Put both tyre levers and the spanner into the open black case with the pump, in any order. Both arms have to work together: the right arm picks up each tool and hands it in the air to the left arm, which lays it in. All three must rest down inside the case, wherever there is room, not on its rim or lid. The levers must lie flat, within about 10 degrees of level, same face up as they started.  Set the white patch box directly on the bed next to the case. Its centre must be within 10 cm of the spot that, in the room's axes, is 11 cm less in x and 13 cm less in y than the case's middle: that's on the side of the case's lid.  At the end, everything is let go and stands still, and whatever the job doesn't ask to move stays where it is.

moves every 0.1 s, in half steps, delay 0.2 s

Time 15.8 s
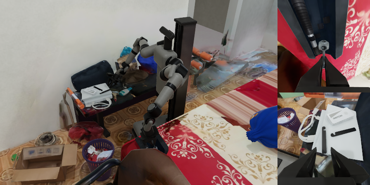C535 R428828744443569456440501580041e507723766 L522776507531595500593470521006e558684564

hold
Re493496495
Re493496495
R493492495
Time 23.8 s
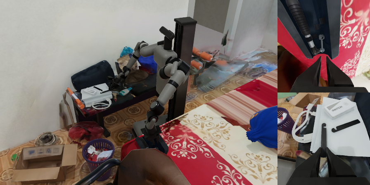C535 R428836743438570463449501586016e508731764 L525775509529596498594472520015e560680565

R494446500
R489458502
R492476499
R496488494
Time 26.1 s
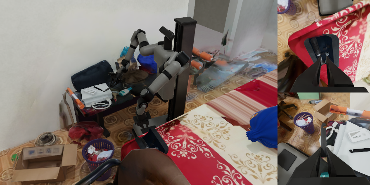C535 R438809714454569444423501564016e502704764 L509769538525597505595475521015e560668571

R538456371499450502490 L436528624520492520505
R543466371500450500490 L439530622523490519507
R544468367500450500490 L442536624525490520505
R544470367500450500490 L444538624525490520508
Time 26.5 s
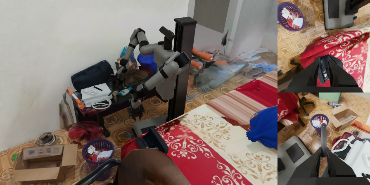C535 R446801689475570433407501536016e501705764 L496773562512598518596484524024e560670570

R545472365498450499490 L446536625524490517506
R543472363496450501490e479598463 L446536625524488517508
R540468361496450501490e462582441 L449540624524488517505
R525462373499452504490 L457542614522490515506
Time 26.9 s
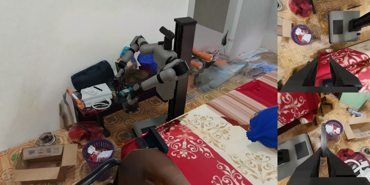C535 R457796663501570428400502501016e501721762 L483778587497594533596493528033e558680565

R509460382497460508490 L462542603519490511500e452552497
R523482419498472499490 L475532570512492507500e463536502
R515492448501482498490 L483524541509494503500
R497500484504492501490e483498481 L489514513504496501500
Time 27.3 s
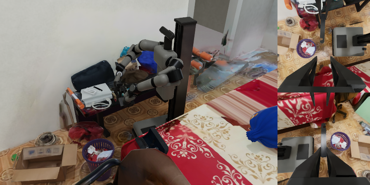C535 R464790639522568430405499470016e494735751 L474783610485588546595499532039e552690563

R496504499e490492492 L490504505
R494506504 L492500497
R494506504 L492498497
R496506505 L492498499
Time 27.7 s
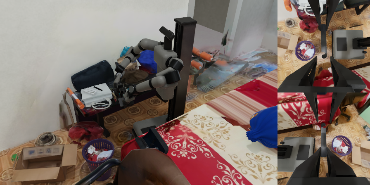C535 R465789634526568432407500464016e491737746 L473786613485587547594498534039e549693564

R499504504 L494498498
R499504504 L496498499
L498500499
hold
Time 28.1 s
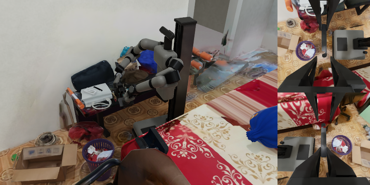C535 R465789635526569432407500464016e491737746 L472786613484587547594499534039e548693564

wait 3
L497514508500498500496
L495526515
L500530519
L503524516
L501512509500500500464
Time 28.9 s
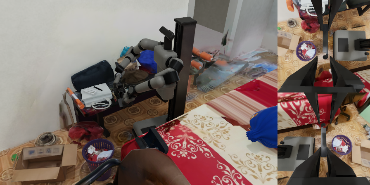C535 R464789635526569432407500465016e491737746 L471789614482586547593500536036e546694564

L501504504499500502464e490490505
L499500502499500502478e492488505
L499498502498500499484
L498496499498500499484
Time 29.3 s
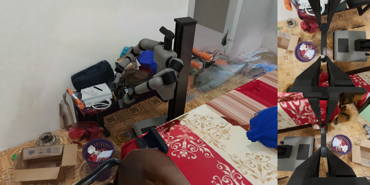C535 R464790635525569432406500465016e491736747 L471791616482586547593500536016e544695565

L498496499498500499484
hold
hold
hold
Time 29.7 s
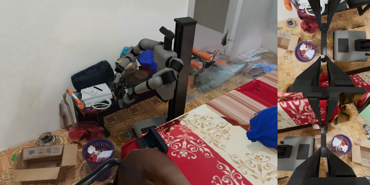C535 R464790635525569432406500465016e491736747 L471791616482586547593500536016e543694565

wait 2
R500500500500500500527
R500500500500500500527
R500500500500500500523
R500500500500500500505 L502504501
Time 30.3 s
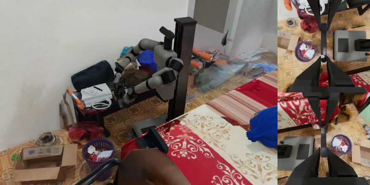C535 R464789635525569432406500465028e491736747 L471791616482587547593500536016e543693565

L504504501
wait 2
R492502521 L505500485
R483502541500504500500 L511500470
R464512576500522500500 L526490441499500497490
